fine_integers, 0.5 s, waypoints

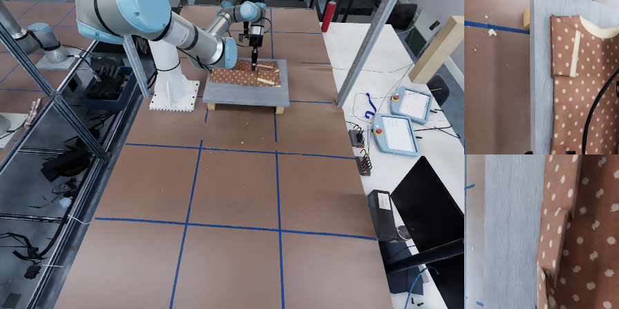R 459 70 164, -4 -57 -82, 1 82 -58, 12. L 404 330 226, -1 -50 -86, -2 -86 50, 36. Camera 418 -1121 1002, -4 57 -82, 100 7 0
45937,6954,16382,-267,-29639,9372,1186,40357,33032,22648,26142,-286,-44,3632

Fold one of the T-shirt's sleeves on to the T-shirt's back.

45939,7059,16512,-265,-29650,9353,3696,40355,33026,22673,26131,-277,-54,3696
